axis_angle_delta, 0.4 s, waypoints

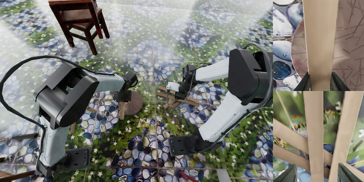R 292 -341 70, 2 0 -100, 92 -39 2, 50. L 288 24 70, 0 0 -100, -14 -99 0, 24. Camera 55 0 724, 40 -9 -91, -11 -99 5

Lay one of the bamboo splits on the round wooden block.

right position: -0.6 0.2 -0.1; rotation: 0.16 0.98 0.10 1.5; gripper: 5.0
left position: -0.1 0.0 0.0; rotation: 0.72 0.69 -0.11 0.5; gripper: 0.0
